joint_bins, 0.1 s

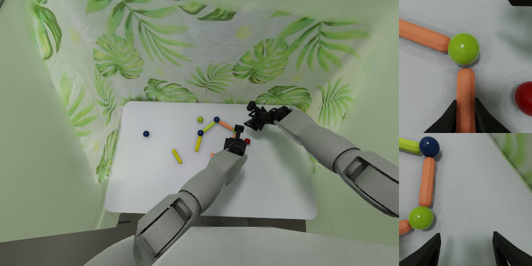R joints -31 -29 61 46 -23 -5 33, 621 -179 66, 33 53 -78, 85 -53 0, 55. L joints 13 -2 -49 -49 35 16 -27, 518 -108 18, 59 -13 -80, -21 -98 0, 18. Torso joints -50. Base. Head 0 66. Camera 159 63 984, 39 1 -92, 0 -100 -1

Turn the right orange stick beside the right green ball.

128 128 128 128 128 128 128 157 128 128 129 128 128 127 128 30 128 128 128 128 128 128
